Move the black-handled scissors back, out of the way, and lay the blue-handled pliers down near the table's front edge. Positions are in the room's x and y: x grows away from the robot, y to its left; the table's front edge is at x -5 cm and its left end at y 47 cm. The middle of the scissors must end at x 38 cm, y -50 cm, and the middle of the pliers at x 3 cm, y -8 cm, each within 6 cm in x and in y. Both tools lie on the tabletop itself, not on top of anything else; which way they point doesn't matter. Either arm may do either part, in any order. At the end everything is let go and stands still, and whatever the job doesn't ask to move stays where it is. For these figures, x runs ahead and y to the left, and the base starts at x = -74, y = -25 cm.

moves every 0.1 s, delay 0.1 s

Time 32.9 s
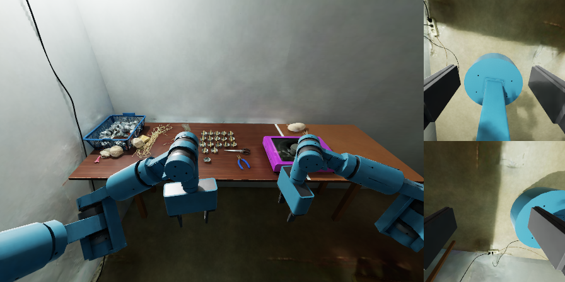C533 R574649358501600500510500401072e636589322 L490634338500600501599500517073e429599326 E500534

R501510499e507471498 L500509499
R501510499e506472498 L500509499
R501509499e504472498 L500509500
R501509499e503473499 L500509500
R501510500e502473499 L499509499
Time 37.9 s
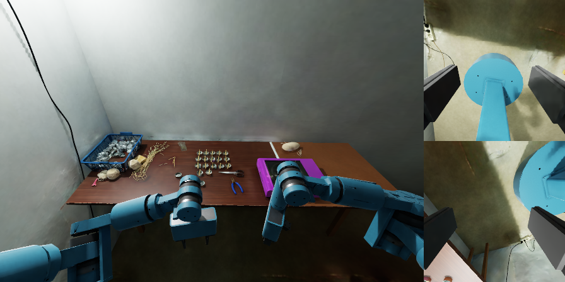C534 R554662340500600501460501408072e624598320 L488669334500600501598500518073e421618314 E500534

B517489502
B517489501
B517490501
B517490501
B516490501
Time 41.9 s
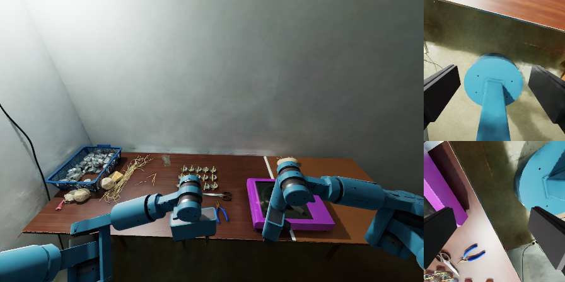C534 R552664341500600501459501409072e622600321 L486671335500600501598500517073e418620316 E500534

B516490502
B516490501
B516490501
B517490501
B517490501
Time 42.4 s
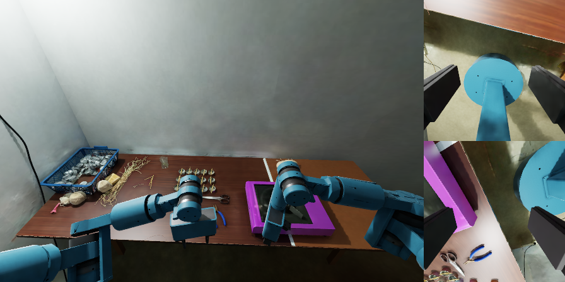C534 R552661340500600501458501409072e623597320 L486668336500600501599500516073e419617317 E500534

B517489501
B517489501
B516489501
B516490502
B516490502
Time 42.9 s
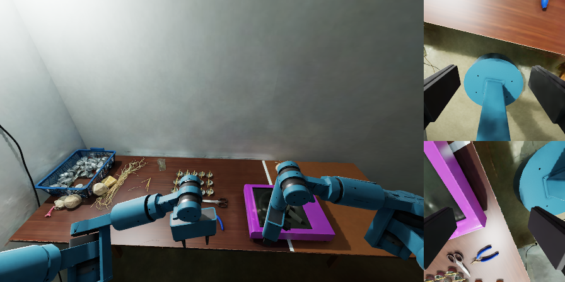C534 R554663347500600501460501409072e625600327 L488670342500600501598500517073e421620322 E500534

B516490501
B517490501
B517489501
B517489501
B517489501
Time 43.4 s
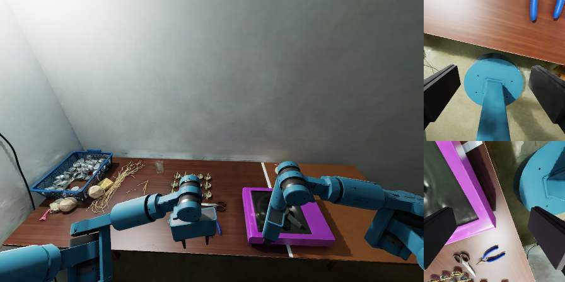C533 R551660343500600501460501408072e622597324 L486668338500600501598500518073e418617317 E500534

B516490501
B516490501
B516490502
B516490501
B517489501
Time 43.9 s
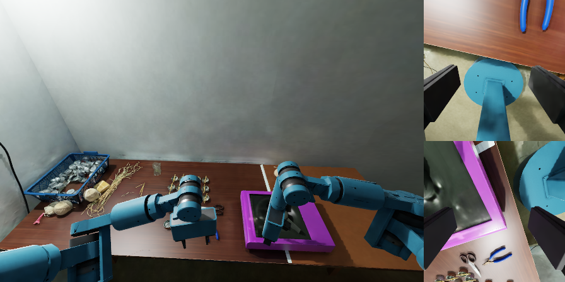C534 R553661344500600501459501409072e623597323 L487668339500600501599500516073e419617320 E500534

B517489501
B517489501
B517490501
B517490501
B516490502
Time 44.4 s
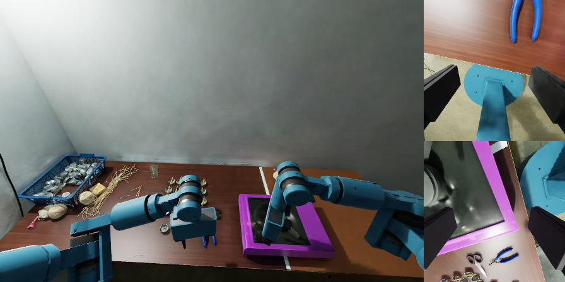C534 R552661344500600501459501409072e622597324 L486668339500600501599500517073e418617320 E500534

B516490502
B516489501
B516489501
B517489501
B517490501
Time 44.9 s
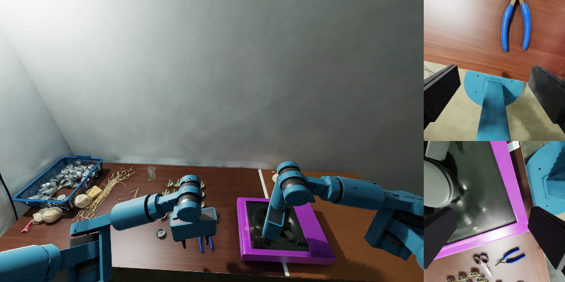C533 R553660347500600501459501409072e623596327 L487667342500600501599500517073e419617323 E500534

B517490501
B517490501
B516490502
B516489501
B516489501
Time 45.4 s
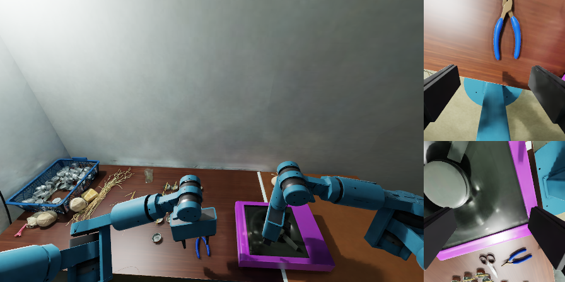C534 R549660342500600501459501409072e620596322 L483667337500600501599500516073e416617318 E500534

B516489501
B517490501
B517490501
B517490501
B517490502
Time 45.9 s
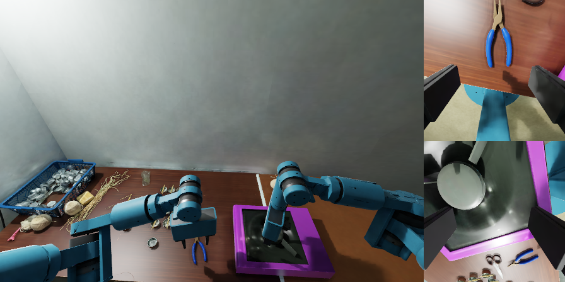C534 R553660341500600501458501409072e623596320 L487667337500600501599500515073e419616318 E500534

B512492501
B508495501
hold
hold
hold
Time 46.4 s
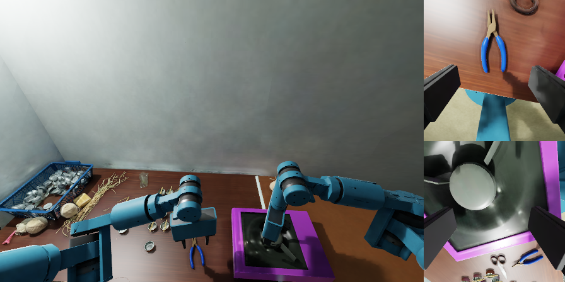C534 R549664342500600501459501409072e619600322 L483671337500600501599500517073e415621317 E500534

hold
L499506501499499500500
L499512502
L499513502e507518484
L499513502500498500500e510522480
L501514499
L499513500
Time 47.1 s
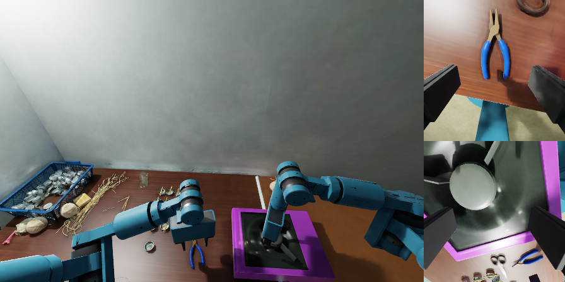C534 R549664342500600501459501409072e619600322 L482678338499600500598501519073e417627312 E500534

L499512501500499500500e507514485
L499512501e510516482
L501511499499498499500
L500509500
L499508500
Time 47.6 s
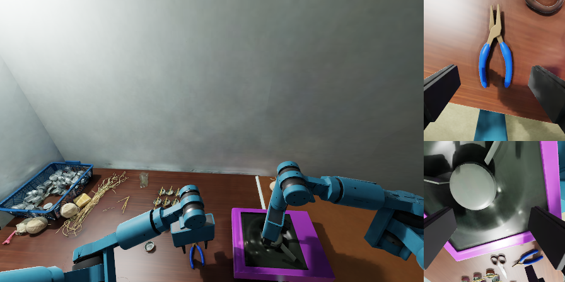C534 R549664342500600501459501409072e619600322 L482684339500600500598500521073e419633306 E500534

L499507500e508508489
L500506500e510509487
L502507498
L500506500
L500505500
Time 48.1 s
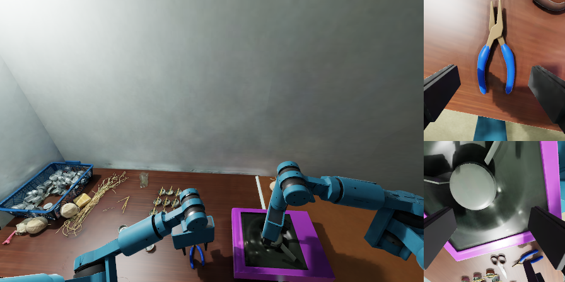C534 R549664342500600501459501409072e619600322 L481687339500600500598500522073e421636302 E500534

L500503500
L500503500e506504494
L500504500e506504493
L501504498
L499503500
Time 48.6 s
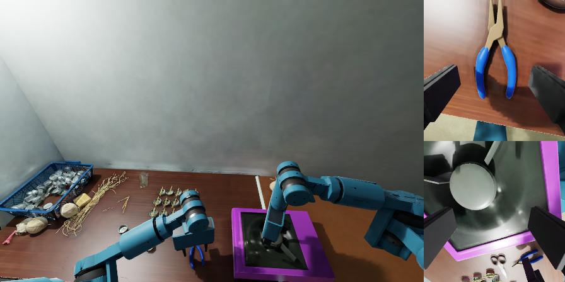C534 R549664342500600501459501409072e619600322 L481690339500600500598500522073e421637300 E500534

L500502500
L500502500
L500502500
L500502500e505502496
L500502500e505502495
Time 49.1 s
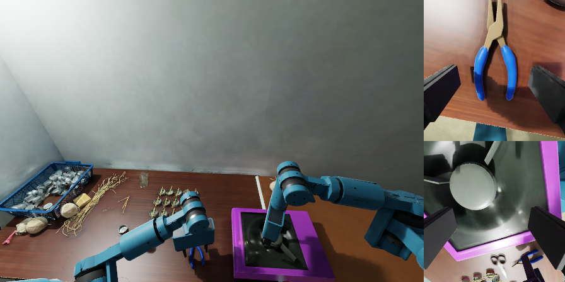C534 R549664342500600501459501409072e619600322 L481691339500600500598500522073e422637300 E500534

L501502499
L500502500
L500502500
L500502500
L500502500
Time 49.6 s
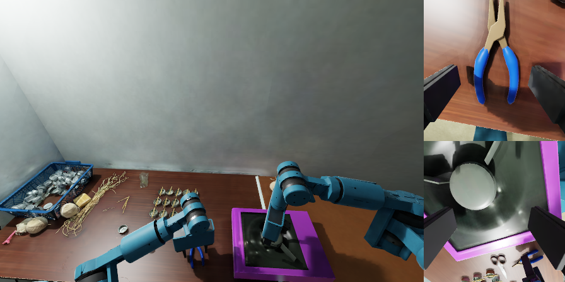C534 R549664342500600501459501409072e619600322 L481692339500600500598500522073e422638299 E500534

L500502500
L500502500
hold
hold
hold
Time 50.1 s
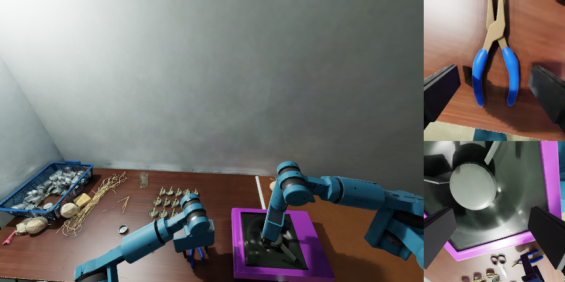C534 R549664342500600501459501409072e619600322 L481693339500600500598500522073e422639298 E500534

hold
L500500499
L500501499
L500502499
L501502499500499501500
L501502499
L500501499
L500502499
L500502499
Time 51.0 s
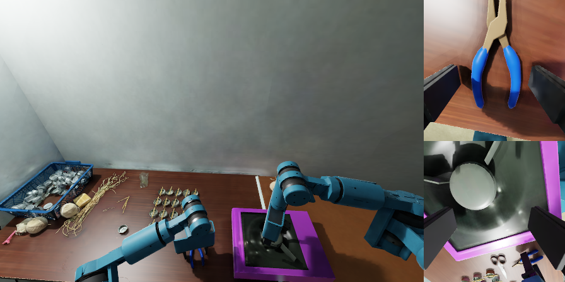C534 R549664342500600501459501409072e619600322 L481694338499600500597501522073e423639298 E500534

L500502500
hold
L500501500e503502496
L500502500e503502495
L501502499
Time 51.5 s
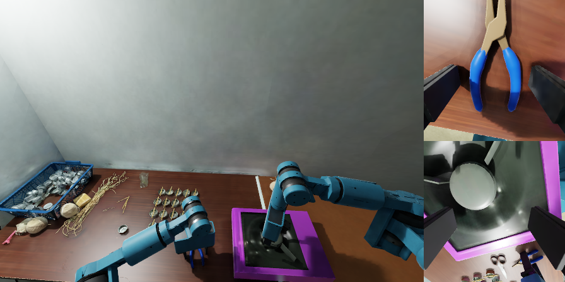C534 R549664342500600501459501409072e619600322 L481695339499600500597501522073e423639297 E500534

hold
L500501499
L500501499
L500501500
L500502500
L500500500
L500500500
hold
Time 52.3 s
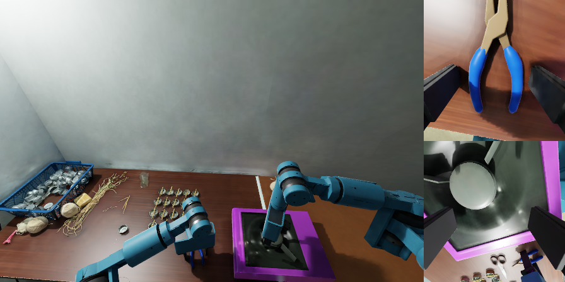C534 R549664342500600501459501409072e619600322 L482696338499600500598501522072e423640296 E500534

L500499499
L499498499
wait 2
L500499500
L500499500500500500495
L500499500500500500495
L500499500500500500493
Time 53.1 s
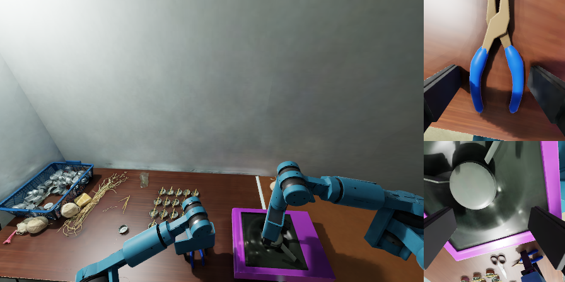C534 R549664342500600501459501409072e619600322 L481696338499600500597501522070e423640296 E500534

L500499500500500500493
L500499500500500500493
L500500500500500500493
L500500500500500500493
L500499500500500500493
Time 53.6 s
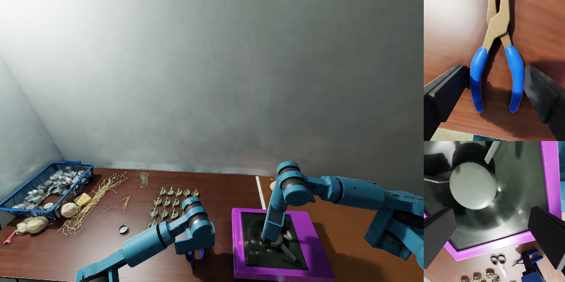C534 R549664342500600501459501409072e619600322 L481696338499600500597501522058e423640296 E500534

L500499500500500500493
L500500500500500500493
L500500500500500500493
L500500500500500500493
L500499500500500500493
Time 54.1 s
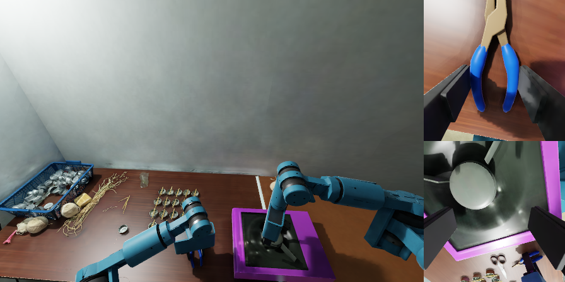C534 R549664342500600501459501409072e619600322 L481696338499600500597501522046e423640296 E500534

L500499500500500500493
L500500500500500500493
L500500500500500500495
L500500500500500500495
L500499500500500500507
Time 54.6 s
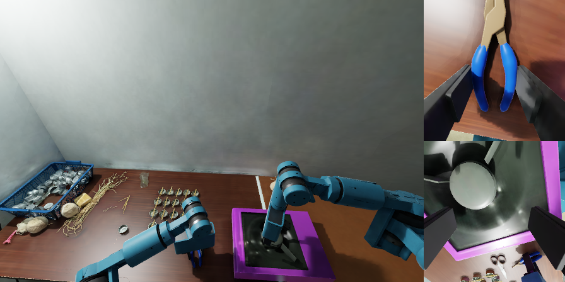C534 R549664342500600501459501409072e619600322 L481696338499600500597501522042e423640296 E500534

hold
L500495500
L500490500
L501468501
L501449501
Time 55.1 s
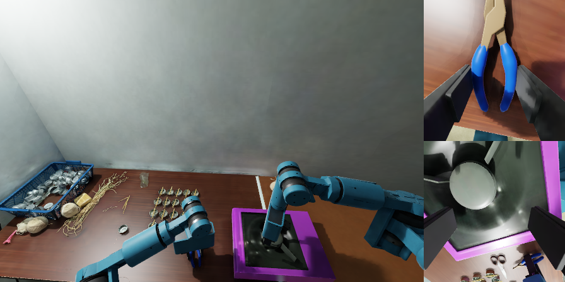C534 R549664342500600501459501409072e619600322 L481692337498600499597502522042e424639297 E500534

L502466502
L502490501
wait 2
B503503504
B505508508
B507512511
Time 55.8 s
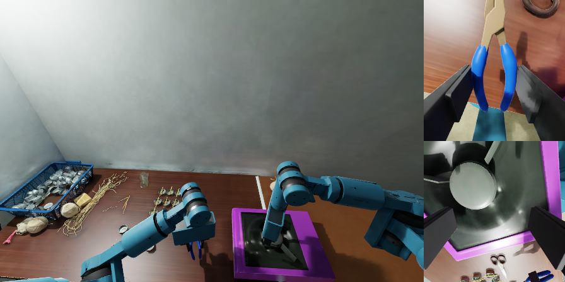C534 R549664342500600501459501409072e619600322 L481681338499600500597501523042e426636300 E500534

B508515512
B509517514
B509517514
B509517514
B509517515
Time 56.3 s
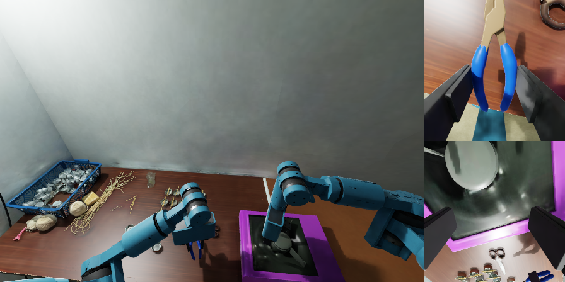C534 R551663341500600501460501408072e621599322 L484680337499600500597501523042e429635298 E500534

B509517515
B509517515
B509517514
B509517514
B509517514
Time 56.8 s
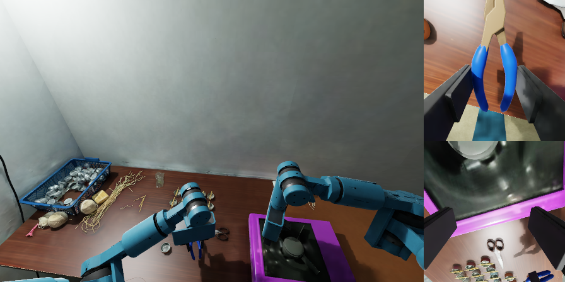C534 R548663342500600501459501409072e618599322 L481679339499600500597501522042e425634300 E500534

B509517514
B509517515
B509517515
B509517515
B509517515
